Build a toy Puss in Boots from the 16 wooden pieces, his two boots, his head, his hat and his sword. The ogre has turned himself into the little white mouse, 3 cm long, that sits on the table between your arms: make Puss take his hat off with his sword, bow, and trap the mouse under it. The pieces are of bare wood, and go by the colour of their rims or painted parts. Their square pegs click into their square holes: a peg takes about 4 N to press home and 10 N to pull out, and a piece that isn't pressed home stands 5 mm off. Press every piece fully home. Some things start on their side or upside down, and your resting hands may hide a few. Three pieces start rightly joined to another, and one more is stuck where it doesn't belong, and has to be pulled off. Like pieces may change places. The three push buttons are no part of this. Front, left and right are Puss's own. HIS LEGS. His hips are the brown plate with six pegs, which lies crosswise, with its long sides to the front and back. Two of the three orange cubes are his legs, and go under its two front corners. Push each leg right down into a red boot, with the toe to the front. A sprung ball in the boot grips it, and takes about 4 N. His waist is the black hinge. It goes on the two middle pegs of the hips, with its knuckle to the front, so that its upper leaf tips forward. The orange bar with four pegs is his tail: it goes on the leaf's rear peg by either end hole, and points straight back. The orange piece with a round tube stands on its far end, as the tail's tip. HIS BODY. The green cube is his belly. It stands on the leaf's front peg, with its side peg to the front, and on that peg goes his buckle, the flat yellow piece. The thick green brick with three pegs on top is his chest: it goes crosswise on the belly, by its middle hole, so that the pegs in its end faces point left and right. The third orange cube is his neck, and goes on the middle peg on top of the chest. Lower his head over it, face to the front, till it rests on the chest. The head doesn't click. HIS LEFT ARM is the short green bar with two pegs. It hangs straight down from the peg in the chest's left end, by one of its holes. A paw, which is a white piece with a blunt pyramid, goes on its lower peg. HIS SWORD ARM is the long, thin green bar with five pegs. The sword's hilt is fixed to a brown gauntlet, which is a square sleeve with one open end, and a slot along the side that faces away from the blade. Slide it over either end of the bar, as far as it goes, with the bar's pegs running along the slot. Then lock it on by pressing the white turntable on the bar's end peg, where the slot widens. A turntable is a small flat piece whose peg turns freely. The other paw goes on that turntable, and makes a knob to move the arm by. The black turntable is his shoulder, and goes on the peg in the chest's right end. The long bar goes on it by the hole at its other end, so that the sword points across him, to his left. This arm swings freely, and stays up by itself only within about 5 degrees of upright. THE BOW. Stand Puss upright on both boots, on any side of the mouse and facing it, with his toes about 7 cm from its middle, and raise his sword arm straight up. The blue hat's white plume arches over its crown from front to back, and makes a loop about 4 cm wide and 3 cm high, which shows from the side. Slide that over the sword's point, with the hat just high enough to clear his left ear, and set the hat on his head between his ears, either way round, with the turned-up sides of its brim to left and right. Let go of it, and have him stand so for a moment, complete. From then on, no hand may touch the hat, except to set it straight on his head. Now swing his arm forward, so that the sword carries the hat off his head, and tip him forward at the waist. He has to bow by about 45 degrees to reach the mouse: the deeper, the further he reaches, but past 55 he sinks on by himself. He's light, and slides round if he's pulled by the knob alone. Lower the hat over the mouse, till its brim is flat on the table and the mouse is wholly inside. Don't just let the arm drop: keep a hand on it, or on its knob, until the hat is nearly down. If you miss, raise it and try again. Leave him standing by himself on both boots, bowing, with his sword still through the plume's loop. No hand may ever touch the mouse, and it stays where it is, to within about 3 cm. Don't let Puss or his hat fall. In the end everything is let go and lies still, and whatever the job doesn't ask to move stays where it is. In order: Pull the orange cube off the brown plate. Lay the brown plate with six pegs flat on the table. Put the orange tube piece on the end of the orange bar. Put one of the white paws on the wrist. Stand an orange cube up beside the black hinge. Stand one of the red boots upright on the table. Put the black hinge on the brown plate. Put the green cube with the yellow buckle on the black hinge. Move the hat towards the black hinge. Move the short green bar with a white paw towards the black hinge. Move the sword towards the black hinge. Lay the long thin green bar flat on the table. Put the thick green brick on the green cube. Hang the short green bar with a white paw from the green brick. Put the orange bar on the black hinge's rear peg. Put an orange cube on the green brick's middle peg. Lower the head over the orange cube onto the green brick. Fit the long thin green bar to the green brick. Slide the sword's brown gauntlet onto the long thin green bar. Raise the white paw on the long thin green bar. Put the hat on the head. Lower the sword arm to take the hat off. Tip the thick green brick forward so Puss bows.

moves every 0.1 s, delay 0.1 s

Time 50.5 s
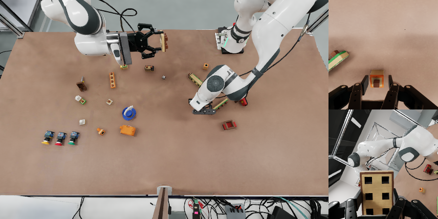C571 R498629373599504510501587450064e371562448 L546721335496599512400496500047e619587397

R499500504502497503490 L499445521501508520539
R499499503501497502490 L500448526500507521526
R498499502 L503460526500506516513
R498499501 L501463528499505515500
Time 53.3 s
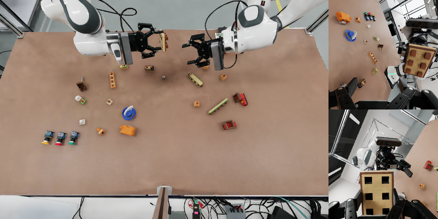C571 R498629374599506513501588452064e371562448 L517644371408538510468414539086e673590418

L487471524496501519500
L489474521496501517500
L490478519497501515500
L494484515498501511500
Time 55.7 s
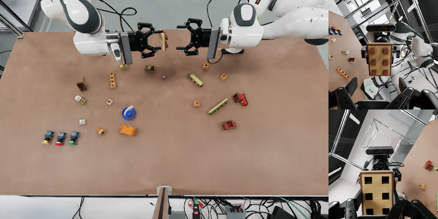C571 R498628374599506513501587451064e371562448 L508631380401506509499413548086e679624397

hold
hold
hold
hold
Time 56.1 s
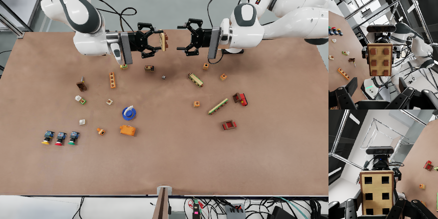C571 R498628374599506513501587451064e371562448 L508631380401506508499413549086e679624397

hold
Le498490502
Le496479504
Le494466508
L497496496e492454513
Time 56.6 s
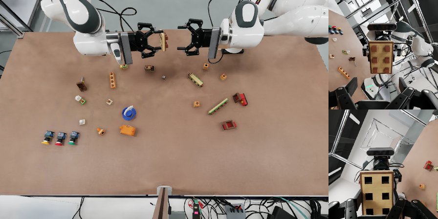C571 R498628374599506513501587451064e371562448 L509632382401505509499412548086e679622398

L496497493e490443519
L495501493e488436524
L496504496500500496500e486434528
L497505500499499496500e486438530
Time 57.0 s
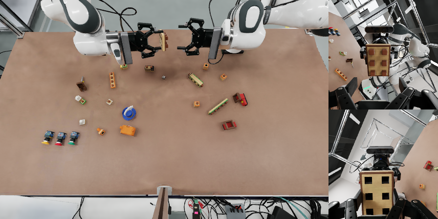C571 R498628374599506513501587451064e371562448 L509630380401504509501412548086e677610403

L498505501e486444531
L500503500e486452531
Le488460530
L502497497e488466529
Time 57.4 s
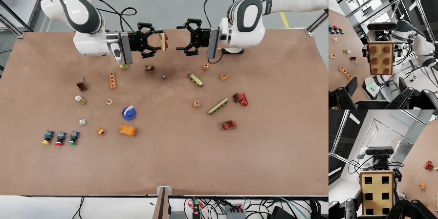C571 R498628374599506513501587451064e371562448 L508633381401509509497413549086e673594412

L502495497501500503500e488469529
L502494498e486470529
L501496499e483470530
L500498500e479468532
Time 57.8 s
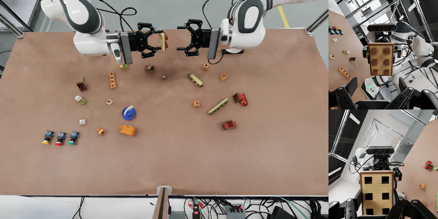C571 R498628374599506513501587451064e371562448 L508631380401506509499413549086e668584420

Le475468534
L499502502e472468535
L499504502e470470535
L500504501e469473535
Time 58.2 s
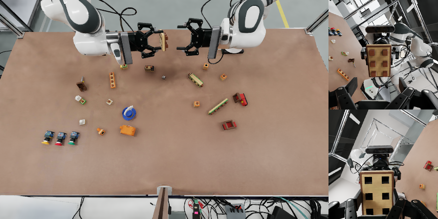C571 R498628374599506513501587451064e371562448 L508631380401506509499413550086e661575430

L501502501e469476535
Le470479534
L502496499e470482534
L501495499e470484533
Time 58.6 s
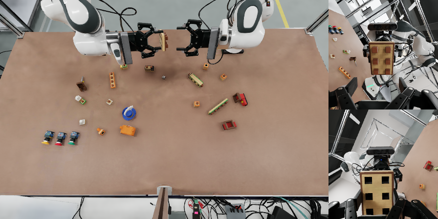C571 R498628374599506513501587451064e371562448 L508633380401508509498413549086e651568440

L501495499e469486533
L500495499e467488532
L500497500e465490532
L500498499
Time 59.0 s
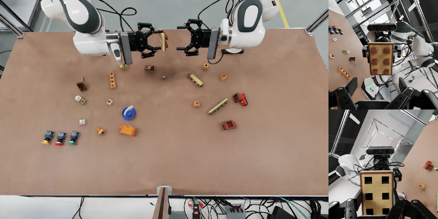C571 R498628374599506513501587451064e371562448 L508632380401507509498412548086e642564448

hold
L501497500
L500495501
L500494501
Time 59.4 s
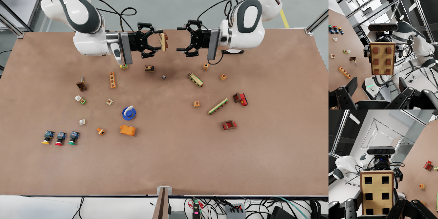C571 R498628374599506513501587451064e371562448 L508633380401507509498412548086e637563452

L500495501
L501496501
L501497501
L501498500
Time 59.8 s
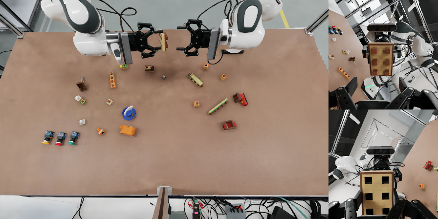C571 R498628374599506513501587451064e371562448 L508632380401507509499412548086e637563452

L501498501
L501498501
L501498501
L501498501
L501498501
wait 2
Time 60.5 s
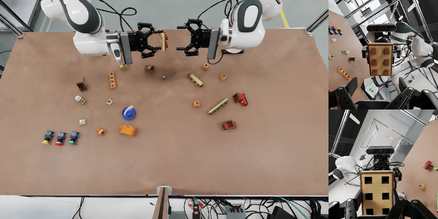C571 R498628374599506513501587451064e371562448 L508631380401506509499413549086e637563452

hold
hold
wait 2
L487503503
L477503504
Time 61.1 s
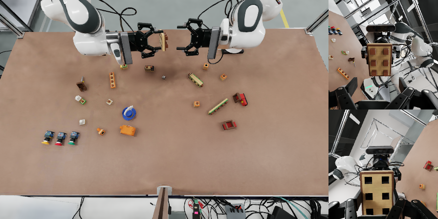C571 R498628374599506513501587451064e371562448 L508631380401506509499412548086e637563452

L469504505
L466508503e483499480
L470510498e484500477
L472511494
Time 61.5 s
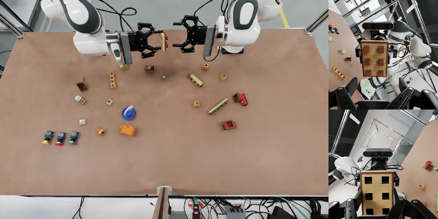C571 R498628374599506513501587451064e371562448 L502630384401504509500411546086e636563451

L475510491
L477510490497499498500
L478510490497499498500e481500481
L478511490497500498500e482500480
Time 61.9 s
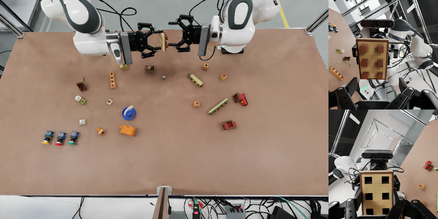C571 R498628374599506513501587451064e371562448 L498630384401504509500411545086e635563448

L479510491496500498500
L479510491496500498500
L481509491496499498500
L484510490496499498500
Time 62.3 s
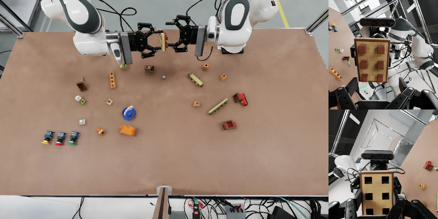C571 R498628374599506513501587451064e371562448 L495630385401504510501411545086e635563445

L487510490496499498500
L488510490496499498500
L489509490496499498500
L489509491496499498500
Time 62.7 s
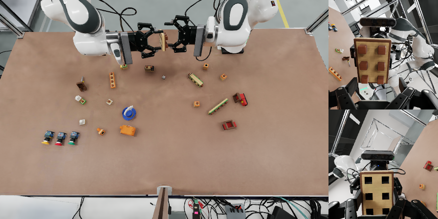C571 R498628374599506513501587451064e371562448 L494630384401504510500411545086e633563445

L490508492496500498500
L492507494
L495504496
L499501498
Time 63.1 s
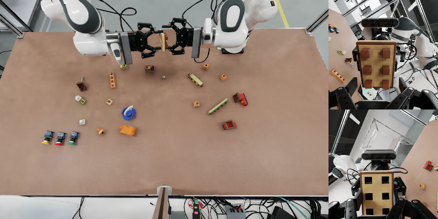C571 R498628374599506513501587451064e371562448 L491633382401507509498412548086e630563444

L501498501
L503497502
L503497502
L503497502
L503497503
L503497503
L503497503
L503497503
L503497503
L503497503
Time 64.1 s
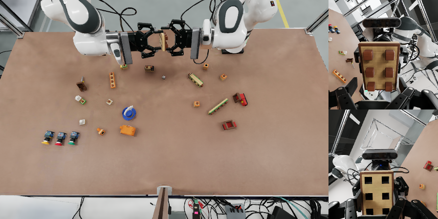C571 R498628374599506513501587451064e371562448 L491633382401507509498413549086e629563443

L503498503
L503499502
L502500502501500501460
L502501501500500500460
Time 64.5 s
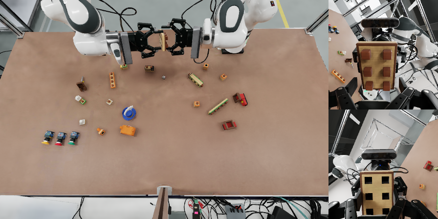C571 R498628374599506513501587451064e371562448 L491632382401506509499412548084e630563444

L501501500500500500460
L500501499500500500460
L500500498500500500460
L500500498500500500460
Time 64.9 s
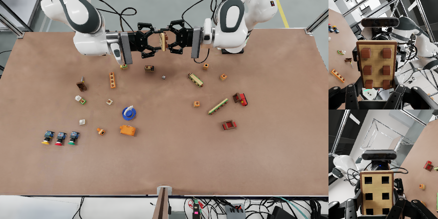C571 R498628374599506513501587451064e371562448 L492633383401506510499412548064e630563444

L500500498500500500460
hold
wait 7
R500500500500500500514
R500500500500500500514
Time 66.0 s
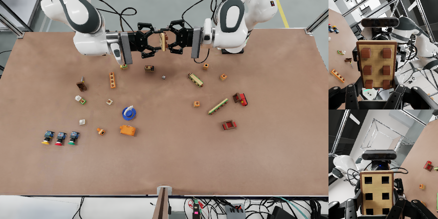C571 R498628374599506513501587451064e371562448 L492632383401506509499412548064e630563444

R500500500500500500514
R500500500500500500509
L498502502
L497502504
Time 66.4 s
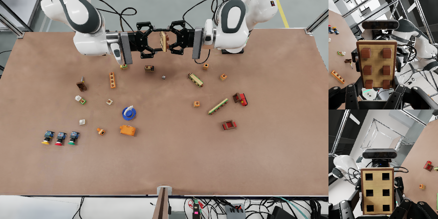C571 R498628374599506513501587451078e371562448 L492632381401505509500412548064e630563444

L497502504
L497502504
L497502504
L497502503
L498503502
R494500499 L498503501
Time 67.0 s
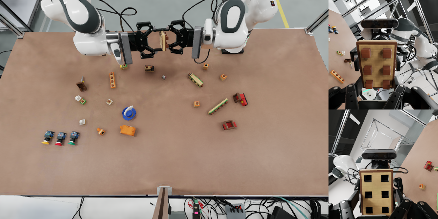C571 R498628374599506513501587451078e371562448 L492632382401505510500412548064e630563444

R488500498 L499503500
R479499497 L499503499
R473499499 L499502499
R470498502
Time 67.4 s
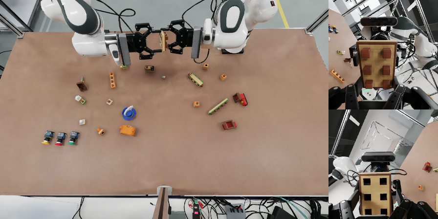C571 R496628371599505511501588452078e371562448 L492632383401506510500412548064e630563444

R470498506
R472496508
R474495510
R477495511
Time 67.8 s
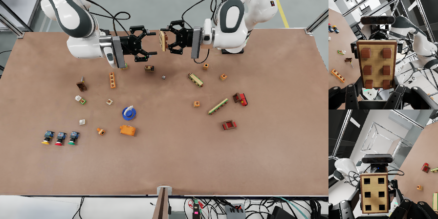C571 R490629370599505511501588452078e369562448 L492633383401506510499412548064e630563444

R478496511
R478496511
R478497511
R480497510
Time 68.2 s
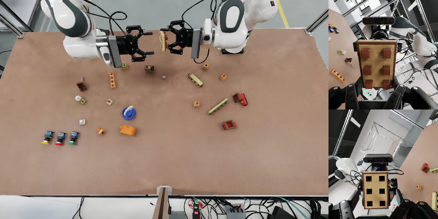C571 R487628370599505511501587451078e368562450 L492633382401506509499412548064e630563444

R484497511
R486497511
R488497512
R488497512
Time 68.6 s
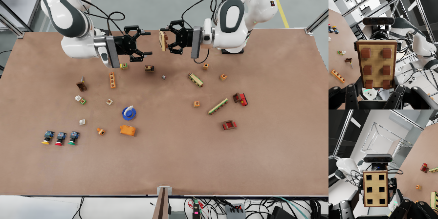C571 R486628369599505511501587451078e368562451 L491632382401506509499412548064e630563444

R488497511
R490497509
R493497507
R497498505
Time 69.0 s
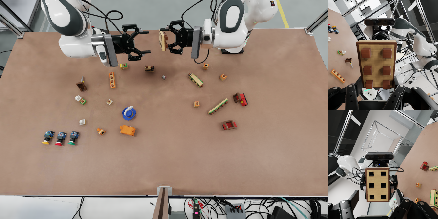C571 R483628372599506513501587451078e367562452 L491632382401506509499412548064e630563444

R500500503
R502501500
R503502499
R503502498
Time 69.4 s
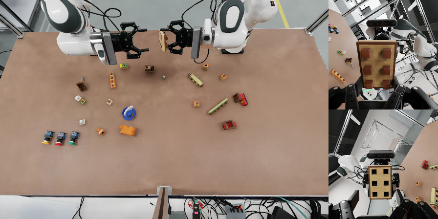C571 R483627373599506513501587451078e366561454 L491633382401506509499412548064e630563444

R502502497
R502502497
R502502496
R502502497
R502501497
R502501497
R489507492499500507500 L505513497501500493490
R475511487498500514500 L510526495501501486490
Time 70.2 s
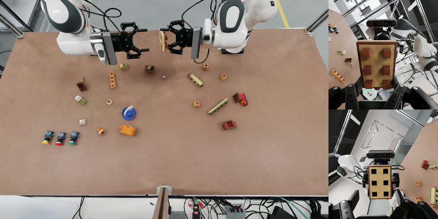C571 R482628373599507514500587451078e366561454 L492633382401507509498412548064e630563444

R474509486498501514500 L511526496501501486490
R470508483498502515500 L512528495501501485490
R466509484497502516500 L513531495501502484490
R465510485497502516500 L513532495502502484490
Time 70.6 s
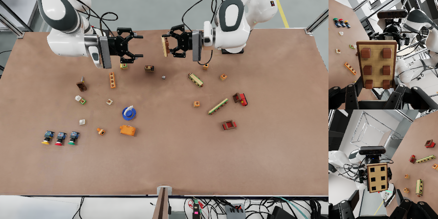C571 R474635368596524514486586450078e366561455 L495642381403523511484413548064e629563443

R463511483496502516500 L514534494502502484490
R463514482496502516500 L515536492501501483490e492500495
R464515482496501515500 L516537491501501483490e491501495
R464516481497501515500 L516538491502501483490
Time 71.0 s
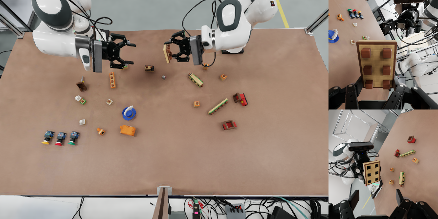C571 R463641362590541513471580448078e365561456 L500653379409540512470417547064e627563443

R464517480497501516500 L515537493502501483490
R465519478497501516500 L515538494502501483490
R466520476497501516500 L514539494501501482490
R467522475497501516500 L515540493501501482490
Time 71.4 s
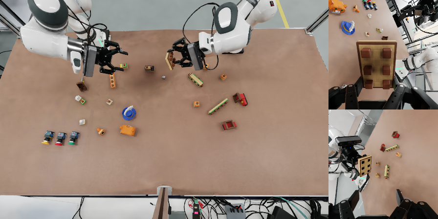C571 R451648357581557511457572446078e365561455 L504663377417555514457423547064e623563442

R467524474497501516500 L515540492502501482490
R468526473497500516500 L516541492502501482490
R468526473497500516500 L517541491502501482490
R469526473498500516500 L518541490502500482490
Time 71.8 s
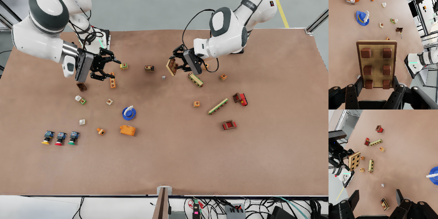C571 R440656351570571509444562444078e366562452 L508674376429568516445431547064e617564441

R470526473498500516500 L519541490502500482490
R470526473498500516500 L519541490502500482490
R471525473497500516500 L519540490502501482490
R471526473497500516500 L520541490502501482490
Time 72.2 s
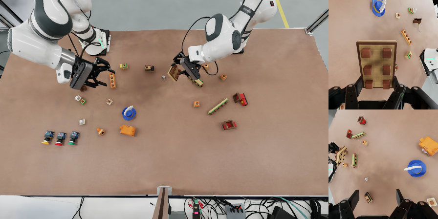C571 R429664344556583508434550443078e367562447 L512686374442580517433442547064e609565439

R471526473497500516500 L520541491502501481490
R474525475497499516500 L520539492503501482490
R474525475497499516500 L520540492503501481490
R473525474497499517500 L520541492503501481490
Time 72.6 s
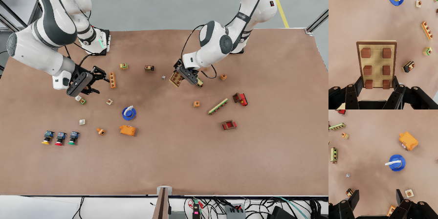C571 R418672337540592505427535442078e368563441 L517697371458589518424455547064e599568438

R476523476498500516500 L519538493503500482490
R476524476498500517500 L520541493503500480490
R475525475497500518500 L522543492503500478490
R482520479497499515500 L518535494503500482490
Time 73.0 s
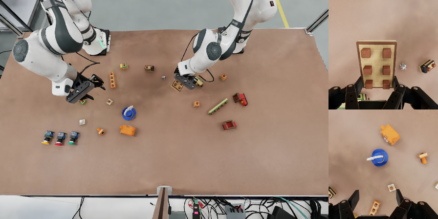C571 R409680331521598503421519442078e369564435 L522708369476595520418469548064e589573436

R485518481497499516500 L518538493503501480490
R486515483497499518500 L519538494503501479490
R492510486497500514500 L517530495503500482490
R500506490498499508500 L516529494502500482490
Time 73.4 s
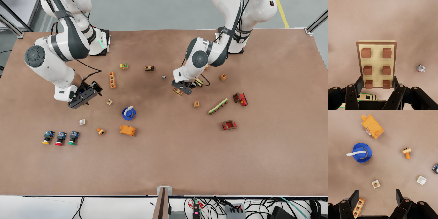C571 R402685327503600501419503442078e370566431 L525719368493597522414483548064e578580435

R504502493499499503500 L515526495502500482490
R505500495 L515522496502500482490
R505499497 L513515497502500486490
R505499498 L511513497501500491490
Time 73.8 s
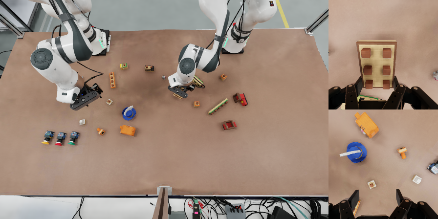C571 R402686326501600500419501442078e370566429 L526726367508597522413496549064e570587434

R505499498 L511511498501499494490
R504500499 L512509499501499496490
R503500499 L511506501502498497490
L510505501502498498490
